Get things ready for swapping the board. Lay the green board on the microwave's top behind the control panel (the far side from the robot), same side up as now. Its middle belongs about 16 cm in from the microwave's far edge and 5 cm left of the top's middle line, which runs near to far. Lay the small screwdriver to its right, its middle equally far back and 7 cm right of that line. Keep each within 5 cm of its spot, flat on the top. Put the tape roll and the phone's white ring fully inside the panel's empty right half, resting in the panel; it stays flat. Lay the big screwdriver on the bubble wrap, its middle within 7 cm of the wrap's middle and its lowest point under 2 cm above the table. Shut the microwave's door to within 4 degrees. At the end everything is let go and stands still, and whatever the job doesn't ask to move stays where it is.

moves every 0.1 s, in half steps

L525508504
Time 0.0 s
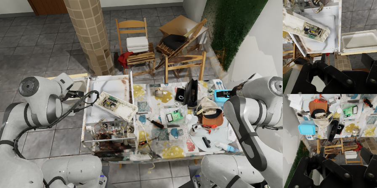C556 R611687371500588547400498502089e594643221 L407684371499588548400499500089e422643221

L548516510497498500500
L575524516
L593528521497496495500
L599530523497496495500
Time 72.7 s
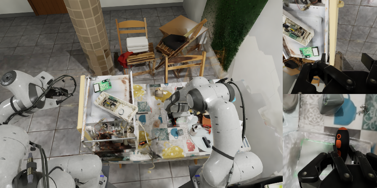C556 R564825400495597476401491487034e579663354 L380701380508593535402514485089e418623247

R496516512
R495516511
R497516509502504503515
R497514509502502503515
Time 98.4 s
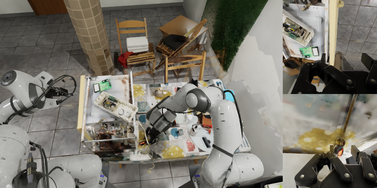C556 R504824354447579467542491410049e577669356 L380701380508593535402514485089e418623247

R487524506503504500460
R490518510502506499460
R491516509502506499460
R490516507503504498463
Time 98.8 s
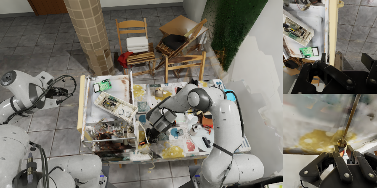C556 R504825354447579468541492409026e579672358 L380701380508593535402514485089e418623247

R491514504500504497473
R492514503499502498476
R492514503499502498476
R492514503499502498476
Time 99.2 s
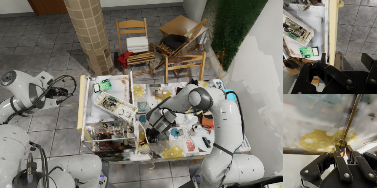C556 R504825354447579469541492409024e581672358 L380701380508593535402514485089e418623247

R492514503
R492514503
R492514503
R492514503
R507504507
R524494513
R543480519
R560466527e553462495
R579438533e565430484
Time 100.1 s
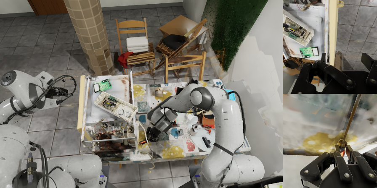C556 R507825357447579470541492409024e584671358 L380701380508593535402514485089e418623247

R589410533
R579398523
R567394512
R547416497
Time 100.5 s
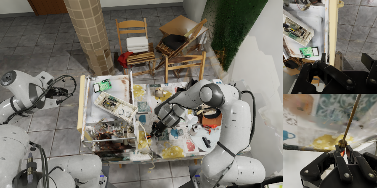C556 R517816365445579472539494408024e592663356 L380701380508593535402514485089e418623247

R531442485497496495490e505432465
R521462478495496496490e500454476
R516474477495498496490
R512478479
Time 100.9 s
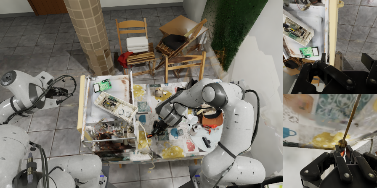C556 R519812364447579471539493408024e593658354 L380701380508593535402514485089e418623247

R511478485
R509478489
R507482495
R506488498
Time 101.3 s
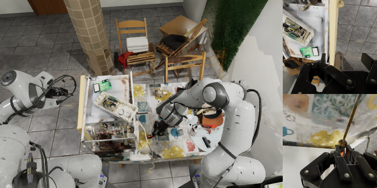C556 R520810362447579470540491409024e593656353 L380701380508593535402514485089e418623247

R503496500
hold
R500506500
R500506500
R498506501
R498506501
R498506501
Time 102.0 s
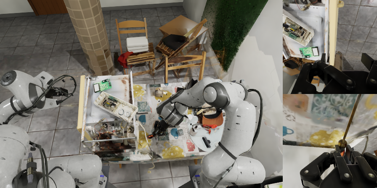C556 R520809362447579470540491409024e593654352 L380701380508593535402514485089e418623247

R497506502
R496506501
R496504501
R509482503501504502490
R522460504501510502490
R545422508501518502490
R563384510501528502490
R571352514501534502490
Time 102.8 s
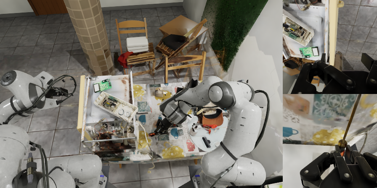C556 R525802365444578474531491406024e597648347 L380701380508593535402514485089e418623247

R575336516502536499490
R564330521502538496490
R553330524503540493490e474356316
R530334533503544493490e447376312
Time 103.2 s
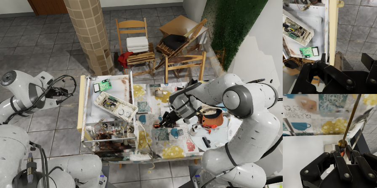C556 R532780371438577484513490401024e600631330 L380701380508593535402514485089e418623247

R514340541503546493490
R492354555503548493490
R473366563503548493490
R450382571503546493490
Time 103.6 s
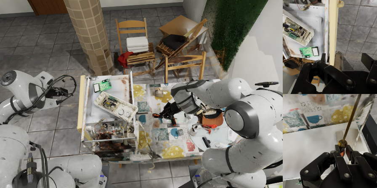C556 R529760380437578498491490401024e593620311 L380701380508593535402514485089e418623247

R431394580504544495490
R423416578503540498490
R424436577503536498490
R429450574503534498490
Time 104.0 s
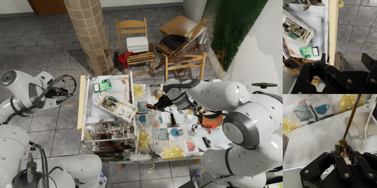C556 R518747390439579508474490404024e588618304 L380701380508593535402514485089e418623247

R452470558504524499490
R450478557503522500490
R444482563502522499490
R433480571502524499490
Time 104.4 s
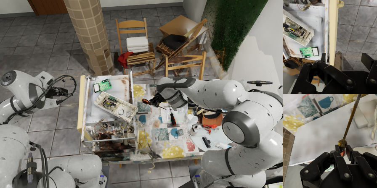C556 R511743396441580514465491407024e587619307 L380701380508593535402514485089e418623247

R442484560503520500490
R437482561504520502490
R438482565503522500490
R432478574503524500490
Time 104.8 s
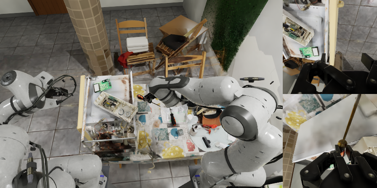C556 R501739403443580519458491410024e587622313 L380701380508593535402514485089e418623247

R446482562502520503490
R441482563502522503490
R440482568504522502490
R432478577504524502490
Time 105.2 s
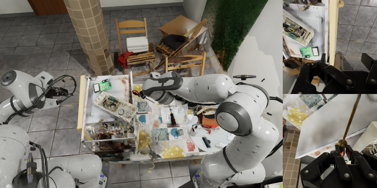C556 R493736410445580523451491413024e584624318 L380701380508593535402514485089e418623247

R443482562504520502490
R441482563504522502490
R438482568504522502490
R431478575505524504490
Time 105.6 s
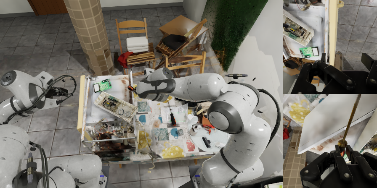C556 R484733417448581527444491418024e579627320 L380701380508593535402514485089e418623247

R441484563505520504490
R440486564503520505490
R436486569505522504490
R426482576504524502490
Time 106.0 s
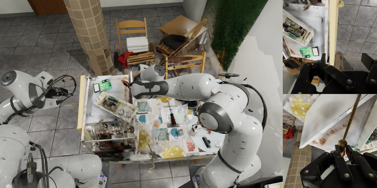C556 R476729424450580533436492423024e572630322 L380701380508593535402514485089e418623247

R437488561502518503490
R432494560502518503490
R431500565500520503490
R425500574501524502490
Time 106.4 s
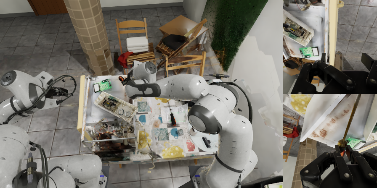C556 R467726431453580538429492430024e564634323 L380701380508593535402514485089e418623247

R437504561501518502490
R434522559501516502490
R432540560501514502490
R444544556500512500490
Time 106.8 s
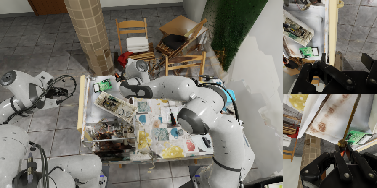C556 R459727437456579542424491436024e556640325 L380701380508593535402514485089e418623247

R456568545500508500490
R468586535
R479580526
R484586523
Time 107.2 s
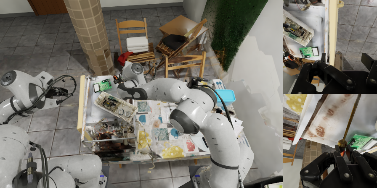C556 R455737440458581541423492437024e551648329 L380701380508593535402514485089e418623247

R488588521505502504490
R489582520506502505490
R490576517506502505490
R488560514505500507490
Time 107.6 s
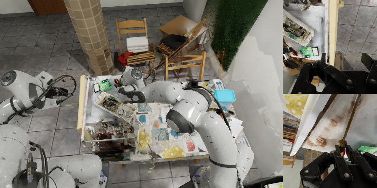C556 R456749441459581542422493438024e548653331 L380701380508593535402514485089e418623247

R488546514505500507490
R488528514503500508490
R489520512503500508490
R491518511502500506490
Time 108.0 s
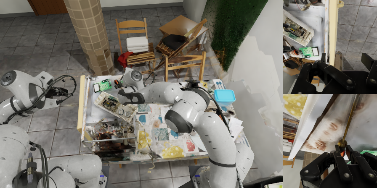C556 R455751441459581542422493438024e547655332 L380701380508593535402514485089e418623247

R492518510502500506490
R492518510502500506516
R492516510502500506516
R494516509503498505516
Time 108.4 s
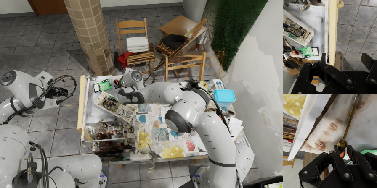C556 R454752441458580543422492438034e547656333 L380701380508593535402514485089e418623247

R496512508502498503509
R501490502
R505468497
R509442489
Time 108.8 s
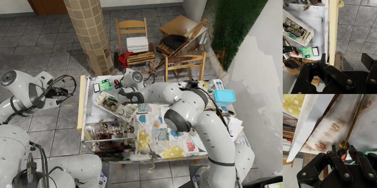C556 R454753443456579544422491438039e547657334 L380701380508593535402514485089e418623247

R513426481
R529402465499500498506
R545386449497500495506
R568384423495500493524e566374430
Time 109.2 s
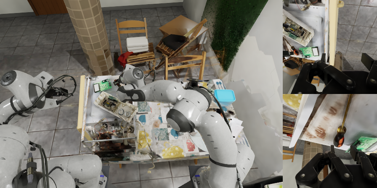C556 R454740443454576546423491437046e550652331 L380701380508593535402514485089e418623247

R586388403493500493519e579364418
R579424411491500491533
R585434405490502492524
R588438402490502492515
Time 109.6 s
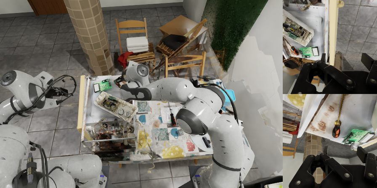C556 R460727436454576546423492437078e556639324 L380701380508593535402514485089e418623247

R581444407490502492514
R576448413490502492508
R560464429490502492507
R549482444491502494500
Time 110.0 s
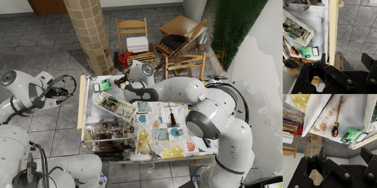C556 R466720429454576545423492436089e562632318 L380701380508593535402514485089e418623247

R540494455493502493500
R533500463493502493500
R529500468494502495500
R525498470494504495500
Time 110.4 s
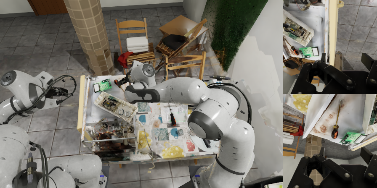C556 R468720428455577545423492436089e563630317 L380701380508593535402514485089e418623247

R523494474495504496500
R518492480496502498500
R512494489
R507498495
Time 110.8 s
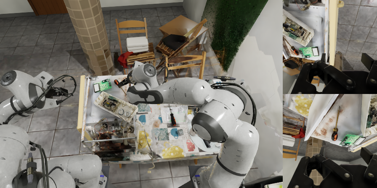C556 R471719424456579543423492437089e566628314 L380701380508593535402514485089e418623247

hold
R496504505
R495504506
R495502506
R495502506
R495502506
R495502506
R495502506
R495502506
R495502506
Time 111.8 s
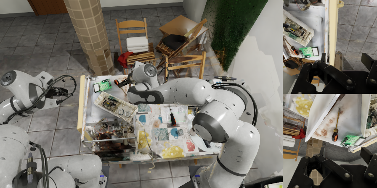C556 R471719424457579543422492437089e566628314 L380701380508593535402514485089e418623247

R495500506
R493500505
R495498503
R497498502
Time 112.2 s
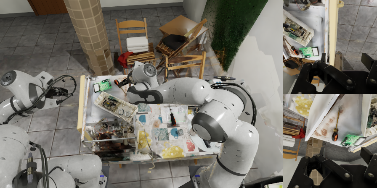C556 R471719424457579543422492437089e566628314 L380701380508593535402514485089e418623247

hold
hold
hold
hold
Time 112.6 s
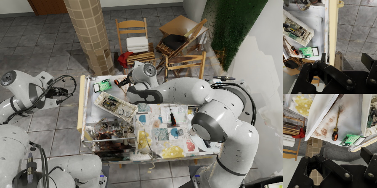C556 R470719424457579543422492437089e566628314 L380701380508593535402514485089e418623247

hold
hold
hold
hold
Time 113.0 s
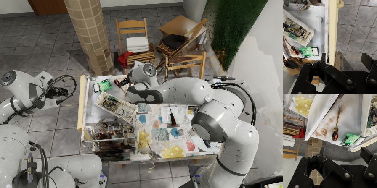C556 R470719424457579543422492437089e566628314 L380701380508593535402514485089e418623247

done
